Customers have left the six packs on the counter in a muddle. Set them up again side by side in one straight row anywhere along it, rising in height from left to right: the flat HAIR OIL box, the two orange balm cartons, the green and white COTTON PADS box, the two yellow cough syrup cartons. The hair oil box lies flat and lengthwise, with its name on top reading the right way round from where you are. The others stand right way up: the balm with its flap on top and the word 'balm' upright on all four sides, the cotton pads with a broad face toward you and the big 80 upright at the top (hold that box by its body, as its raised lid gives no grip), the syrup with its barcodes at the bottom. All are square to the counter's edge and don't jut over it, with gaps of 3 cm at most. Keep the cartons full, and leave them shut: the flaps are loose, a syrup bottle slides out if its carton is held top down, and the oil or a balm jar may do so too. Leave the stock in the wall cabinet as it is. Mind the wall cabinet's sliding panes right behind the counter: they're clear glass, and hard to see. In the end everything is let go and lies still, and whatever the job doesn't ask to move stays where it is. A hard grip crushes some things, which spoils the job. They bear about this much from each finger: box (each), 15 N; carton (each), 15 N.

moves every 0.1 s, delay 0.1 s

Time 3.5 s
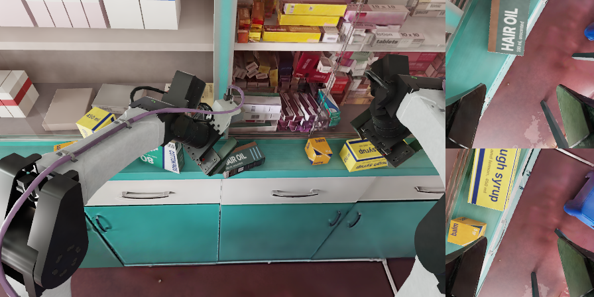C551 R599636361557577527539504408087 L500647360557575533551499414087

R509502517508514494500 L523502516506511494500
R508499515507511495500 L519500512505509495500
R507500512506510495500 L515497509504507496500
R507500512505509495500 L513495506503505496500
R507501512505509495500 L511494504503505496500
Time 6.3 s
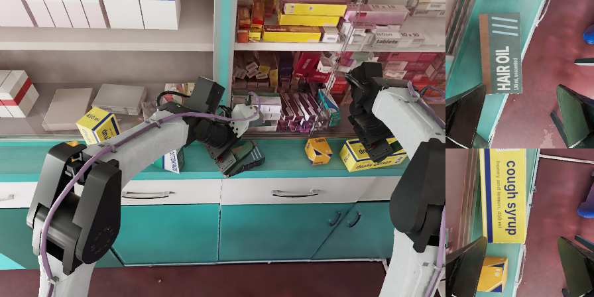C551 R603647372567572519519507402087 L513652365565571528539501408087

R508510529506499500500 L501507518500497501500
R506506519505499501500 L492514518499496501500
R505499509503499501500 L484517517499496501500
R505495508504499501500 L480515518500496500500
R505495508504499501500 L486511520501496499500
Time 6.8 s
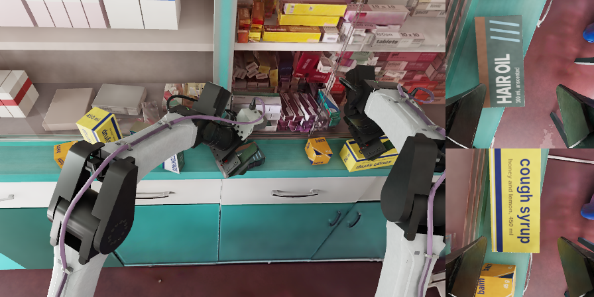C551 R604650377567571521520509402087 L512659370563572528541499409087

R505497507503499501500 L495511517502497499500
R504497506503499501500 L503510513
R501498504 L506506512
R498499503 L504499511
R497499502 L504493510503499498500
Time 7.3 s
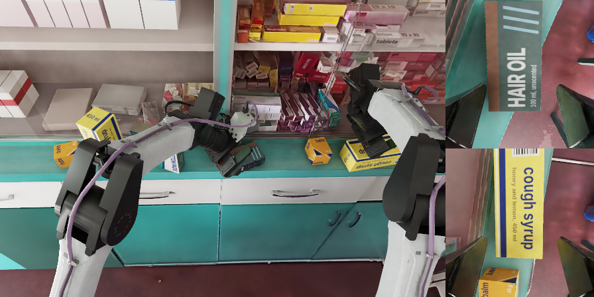C551 R606650379567571523521512403087 L511665372563573528542499409087

R498499500 L503491509503499498500
R498499499 L503491508
R499499499 L503491507
R499499498 L502492507
R499499498 L506498508
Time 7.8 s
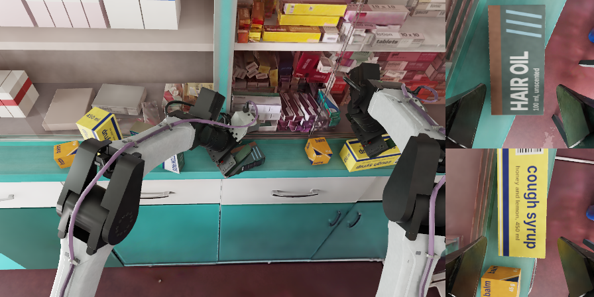C551 R605650379567571523521512403087 L511664374564571530542500409087

R499499498 L510507508
L513515507
L514519506
L512516505
L509512507
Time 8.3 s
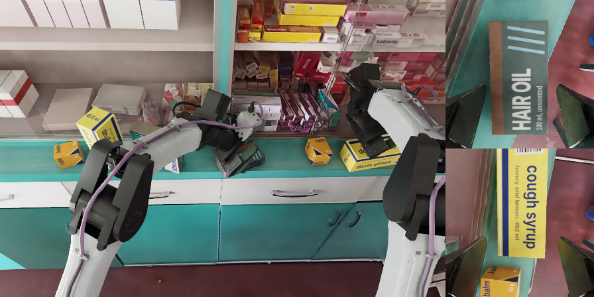C551 R605650379567571523521512403087 L517669376565571529541499409087

R500497499 L505506507
R500497500 L503504507
R500497500 L501502504500498501495
R500497500 L500502503500498502495
R501497500 L499502502500498502492
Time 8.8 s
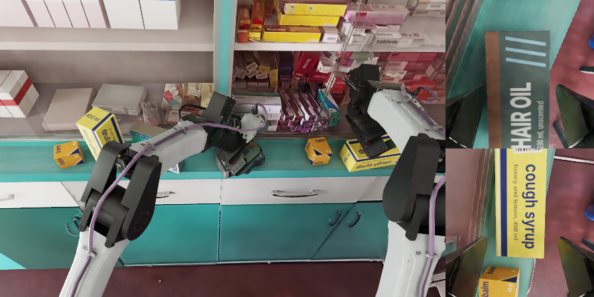C551 R605651379566571523521511403087 L519670377565570530542500409082

R501497500 L498503501500498502492
R500497500 L497504500499498502492
R500497500 L497504500499498502492
R500497500 L497504500499499502492
R500497500 L498503499499499501492
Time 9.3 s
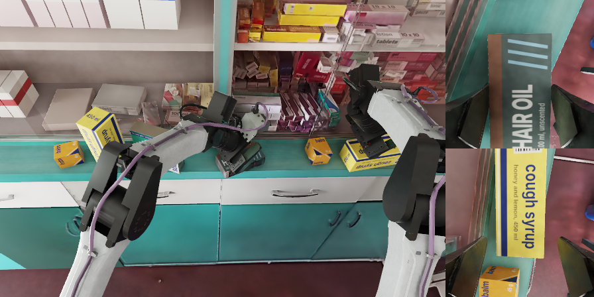C551 R605650379567571523521512403087 L519670378564570531543500410067

L498502499499500501492
L499501498499500501492
L498501498499500501492
L498501498499500501495
L498501498499500501495
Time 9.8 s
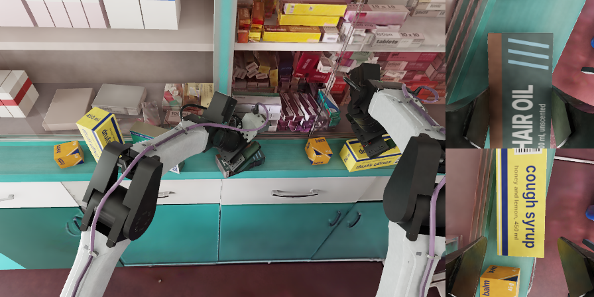C551 R605650379567571523521512403087 L519670378564571531543500410064

L499501498499500501506
L499501499
L499498499
L499495499
L500493499
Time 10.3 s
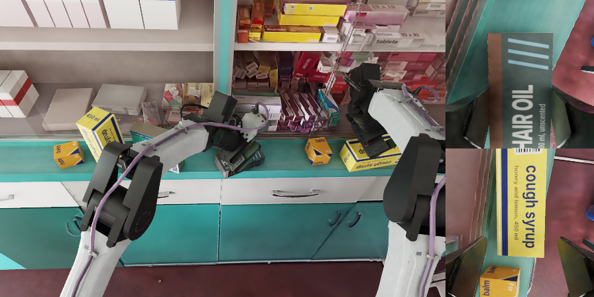C551 R605650379567571523521512403087 L518670377563572530543500410064

L500490500
L501487500
L502485501
L502484502502501498500
L503484503503501498500
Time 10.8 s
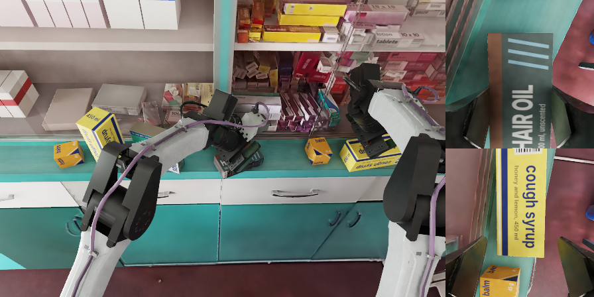C551 R605650379567571523521512403087 L517670376561574528544498410064

L504484504504501497500
L504485505504501497500
L504485505504501497500
L504485505504501497500
L504485505504501497500
L504485505504501497500
L504485504504501497500
L504485504504501497500
L504485504504501497500
L503486504503501497500
L503487503503501498500
L503487503502501498500
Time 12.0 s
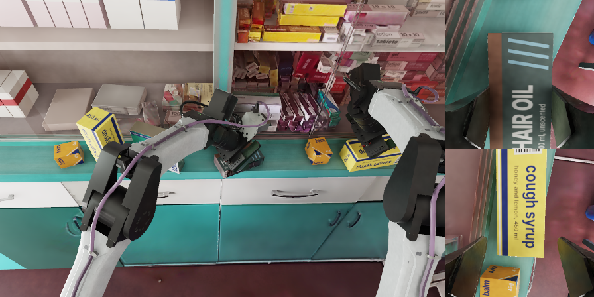C551 R605650379567571523521512403087 L518669377562573529543499410064

L502489503
L501491502
L501495501
hold
hold
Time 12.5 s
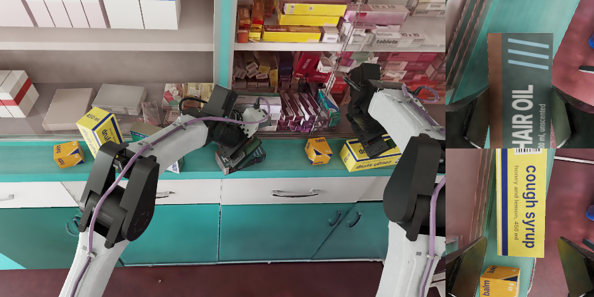C551 R605650379567571523521512403087 L519665378564571530543500410064

L499504499
L499505498
L499505498
L499505498
L499505498
L499505498
L499505498
L496494491500498500500
L494483485501497500500
L489477473501494501500
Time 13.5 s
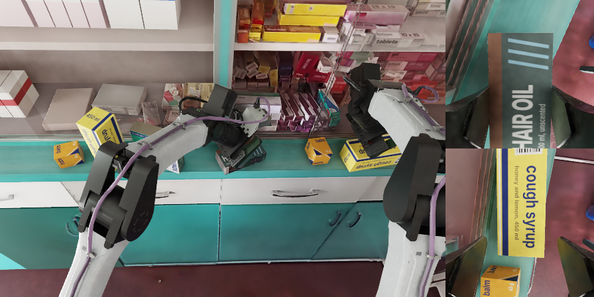C551 R605650379567571523521512403087 L517665374563572529543499410064

L489470470503492500500
L491474473504491500500
L488481474503490501500
L483490474502488502500
L477495469500487503500
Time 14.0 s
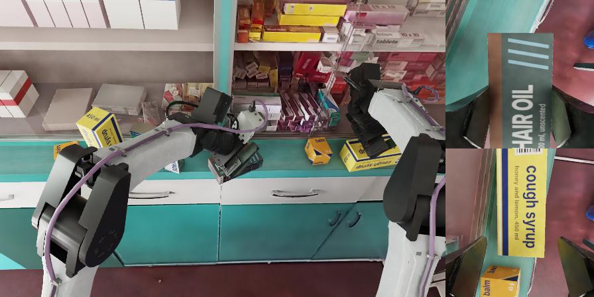C551 R605650379567571523521512403087 L512655361561572533548500412064

L482496478501489502500
L480493482502489501500
L475493483502489501500
L468495476501488501500
L473496482501489501500
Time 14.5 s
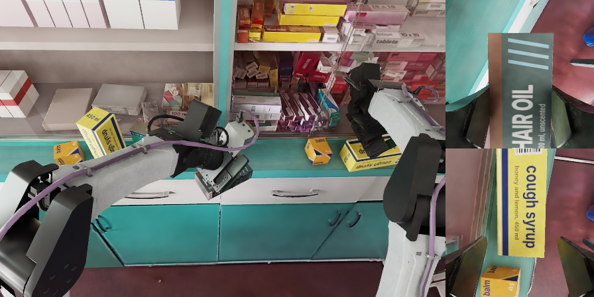C551 R605650379567571523521512403087 L503652348557573538555500417064

L470495486501489501500
L464497488501488501500
L456499483500487502500
L463500487500489502500
L464500488501489502500
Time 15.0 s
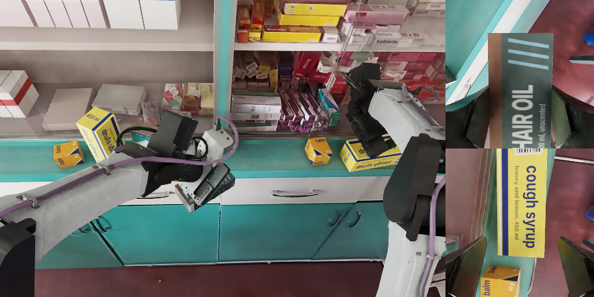C551 R605650379567571523521512403087 L492648341554572543562501422064

L461503485499489502500
L454505481498488503500
L462504486499489503500
L461504486498490503500
L458508485497490503500
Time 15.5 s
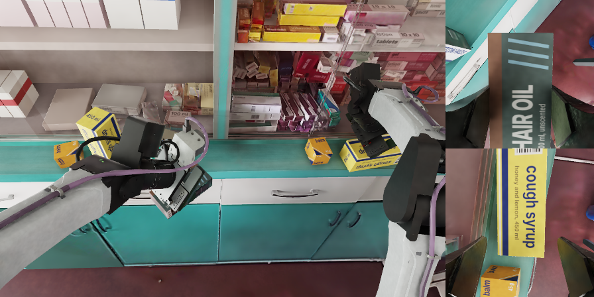C551 R605650379567571523521512403087 L478644337549570551570502429064

L451509482496489503500
L460510483496491503500
L463508485496493502500
L462509487496493502500
L454510486495492502500
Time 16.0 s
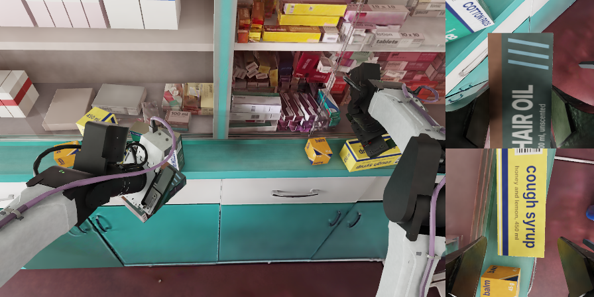C551 R605650379567571523521512403087 L461643335541570558579504439064

L464510486495494502500
L466510487496495501500
L465510489496495501500
L457509489496493501500
L466509490496494501500
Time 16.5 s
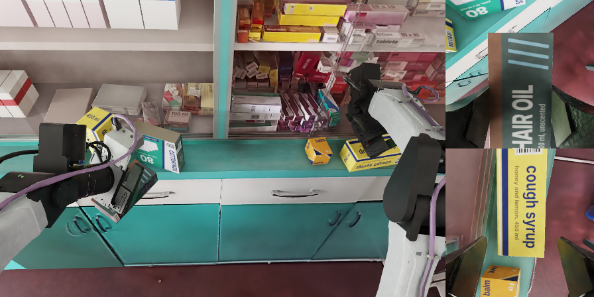C551 R605650379567571523521512403087 L446641335534570562585505447064

L468509492495495500500
L466509494495495499500
L458508497496493499500
L467507499496495500500
L469507504496496499500
